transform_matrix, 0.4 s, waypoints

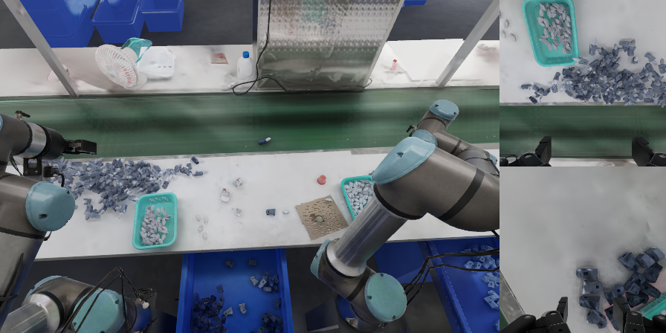R 494 -651 114, 0 0 -100, -87 49 0, 53. L 381 440 428, 48 -1 -88, 2 100 -1, 87. Camera -93 -2 1047, 54 -4 -84, -5 -100 1
right matrix: -0.495 -0.869 0.002 0.494 -0.869 0.495 0.003 -0.651 -0.004 0.000 -1.000 0.114; gripper: 0.053
left matrix: -0.878 0.015 0.479 0.381 0.009 1.000 -0.015 0.440 -0.479 -0.008 -0.878 0.428; gripper: 0.087

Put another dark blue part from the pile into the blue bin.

right matrix: -0.498 -0.867 0.001 0.485 -0.867 0.498 0.004 -0.670 -0.004 0.002 -1.000 0.052
left gripper: 0.088
